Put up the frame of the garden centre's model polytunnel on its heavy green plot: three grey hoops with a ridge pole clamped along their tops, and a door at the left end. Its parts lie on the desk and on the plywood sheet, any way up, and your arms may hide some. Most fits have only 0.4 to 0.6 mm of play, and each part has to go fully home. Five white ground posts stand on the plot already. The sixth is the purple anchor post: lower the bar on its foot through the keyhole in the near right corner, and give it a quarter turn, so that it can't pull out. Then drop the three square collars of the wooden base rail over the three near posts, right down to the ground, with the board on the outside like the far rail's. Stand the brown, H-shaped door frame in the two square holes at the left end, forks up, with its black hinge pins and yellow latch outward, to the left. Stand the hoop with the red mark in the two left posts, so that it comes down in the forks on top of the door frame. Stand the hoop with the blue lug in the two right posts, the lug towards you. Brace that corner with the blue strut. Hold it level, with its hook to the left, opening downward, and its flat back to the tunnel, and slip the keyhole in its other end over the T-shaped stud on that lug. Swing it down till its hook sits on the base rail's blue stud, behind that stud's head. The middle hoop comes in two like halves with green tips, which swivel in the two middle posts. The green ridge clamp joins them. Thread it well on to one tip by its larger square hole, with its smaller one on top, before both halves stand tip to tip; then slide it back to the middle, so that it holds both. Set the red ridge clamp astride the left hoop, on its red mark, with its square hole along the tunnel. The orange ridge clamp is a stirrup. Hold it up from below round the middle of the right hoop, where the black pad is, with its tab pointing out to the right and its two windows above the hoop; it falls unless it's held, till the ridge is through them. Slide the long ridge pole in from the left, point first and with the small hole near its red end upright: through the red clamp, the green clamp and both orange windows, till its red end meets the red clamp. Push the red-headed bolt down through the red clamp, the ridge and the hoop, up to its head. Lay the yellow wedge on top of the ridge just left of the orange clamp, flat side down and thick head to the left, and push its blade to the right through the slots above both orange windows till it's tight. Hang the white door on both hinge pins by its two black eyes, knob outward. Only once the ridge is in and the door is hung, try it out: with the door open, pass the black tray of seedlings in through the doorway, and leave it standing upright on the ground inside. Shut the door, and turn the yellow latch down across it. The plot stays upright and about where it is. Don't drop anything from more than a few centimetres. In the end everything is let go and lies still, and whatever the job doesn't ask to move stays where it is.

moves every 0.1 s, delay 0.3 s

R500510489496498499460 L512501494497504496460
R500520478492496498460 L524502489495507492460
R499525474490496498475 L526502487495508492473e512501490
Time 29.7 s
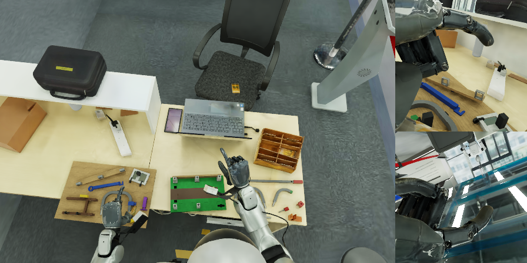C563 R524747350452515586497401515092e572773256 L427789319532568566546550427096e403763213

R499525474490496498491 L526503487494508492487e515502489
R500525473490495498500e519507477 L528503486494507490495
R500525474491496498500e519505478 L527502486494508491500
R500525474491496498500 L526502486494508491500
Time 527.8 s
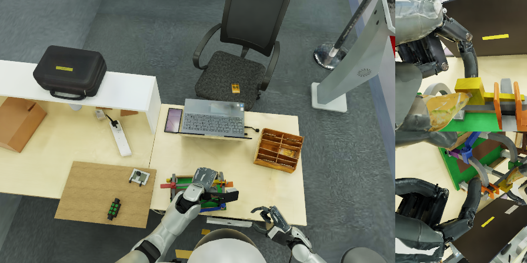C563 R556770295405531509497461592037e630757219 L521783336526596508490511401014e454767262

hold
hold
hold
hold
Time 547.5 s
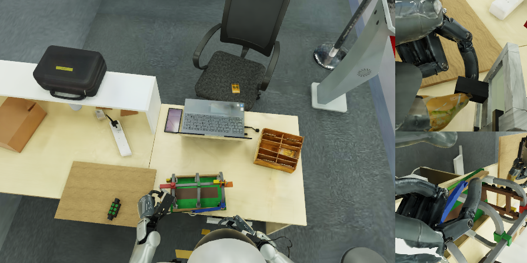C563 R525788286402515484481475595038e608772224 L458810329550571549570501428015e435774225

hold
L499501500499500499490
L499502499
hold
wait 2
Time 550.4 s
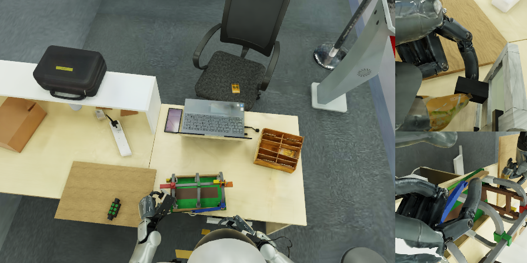C563 R525788286402515484481475595038e608772224 L458815329551571549570500428020e435774227

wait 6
L493490493
L486481486
L481480490501504501540
L480481498501508502540
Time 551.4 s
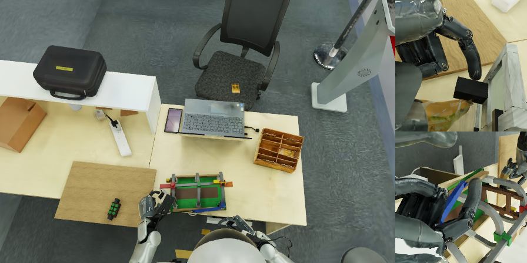C563 R525788286402515484481475595038e608772224 L458814328551570549570500428027e434774226

L481482512503513504540
L483485522503516505527
L484485526503517505515
L486486525503517505505
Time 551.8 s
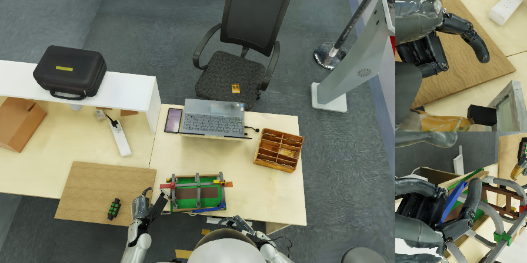C563 R525788286402515484481475595038e608772224 L452806326555570546563501422069e426773223

L488489521502518505500
L489490519500518505500
L490493515498517505500
L491494512497516504500
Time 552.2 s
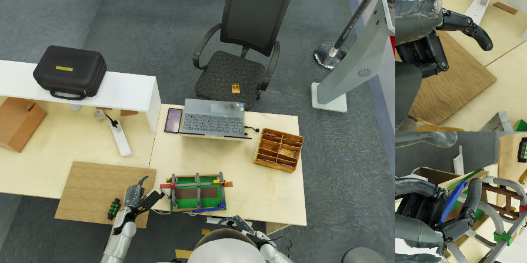C563 R525788286402515484481475595038e608772224 L448802335561572532541506409086e413771233

L493498507495516504500
L495500504493516503500
L498502500491514502500
L501503497490513501500
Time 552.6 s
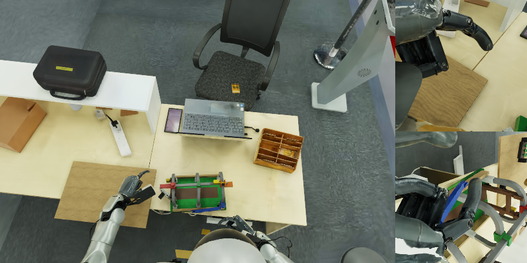C563 R525788286402515484481475595038e608772224 L445800339563577512516502401086e403767244

L506505492489512499500
L508505489488511499500
L514506485487510498500
L516505486488507497500
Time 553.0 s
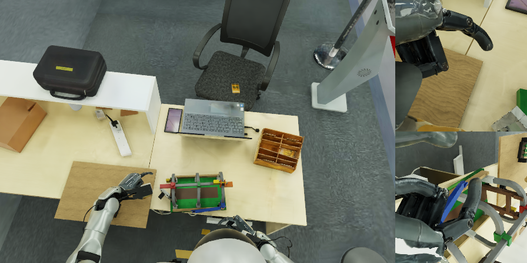C563 R525788286402515484481475595038e608772224 L446803337562577487495487401086e399763253

L513504490491504497500
L508507494495503498500
L506511495496502499500
L505511495497502499500
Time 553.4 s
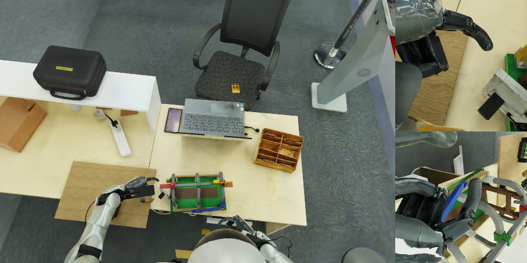C563 R525788286402515484481475595038e608772224 L451805330561571466482470406086e399762258

L504508496498502499500
L503506498
L503505498499501499500
L503505498
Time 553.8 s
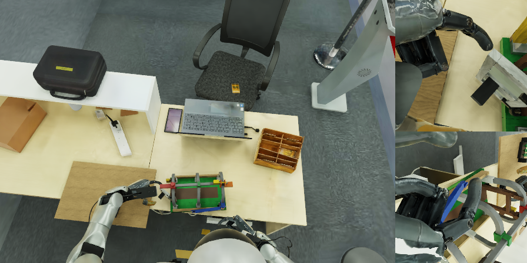C563 R525788286402515484481475595038e608772224 L453809328561568460479465409086e401763259

L502504499499500499500
L502504499498500499500
L503504499
L503502499
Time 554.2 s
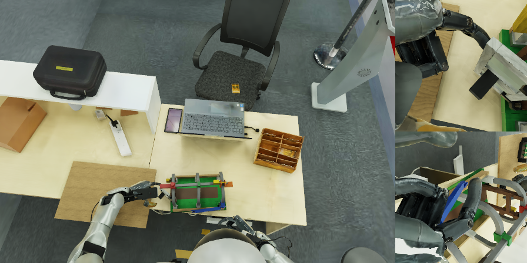C563 R525788286402515484481475595038e608772224 L454812326561567458477464410086e402763260

hold
hold
hold
hold
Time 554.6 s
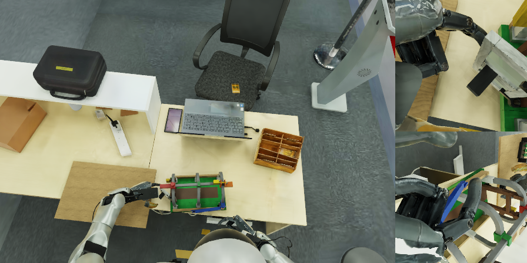C563 R525788286402515484481475595038e608772224 L455813326562566456477462410086e402763260

L494500494
L488500487500501500500
L484501483
L485501481
L488502479
L490502478
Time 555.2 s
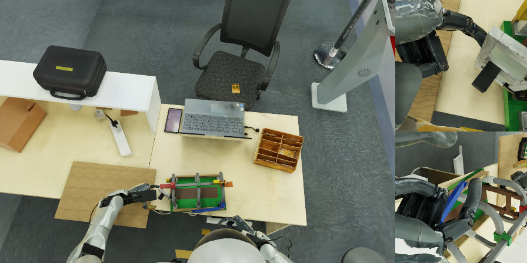C563 R525788286402515484481475595038e608772224 L453813323561566456476463410086e400763257

L493501478
L495502478
L497502486
L499502487
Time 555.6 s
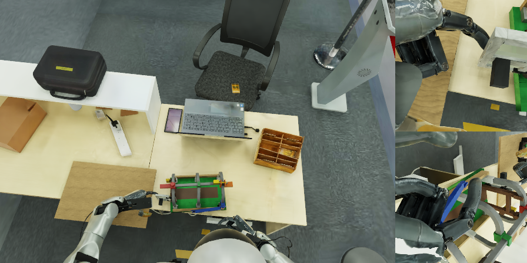C563 R525788286402515484481475595038e608772224 L449813315561566456476463410086e396762250

L501500487
L502501486
L500500492
L500500494
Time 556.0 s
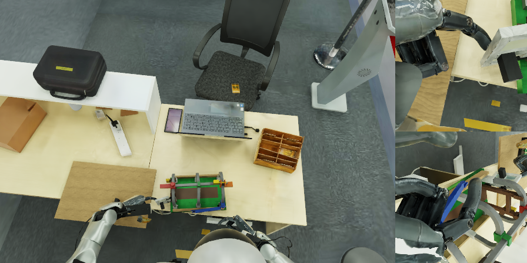C563 R525788286402515484481475595038e608772224 L449813309561566456476463410086e394762245

L501500494
L502500494
L502500495
L502500495
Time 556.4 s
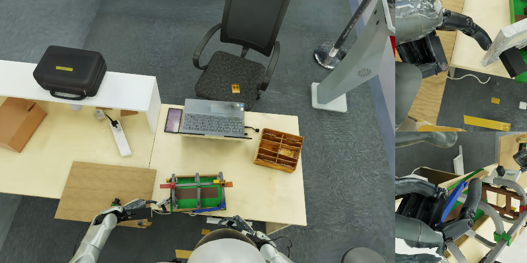C563 R525788286402515484481475595038e608772224 L450813305561566456476463410086e393762241

L502500495
L501500495
L501500497
hold
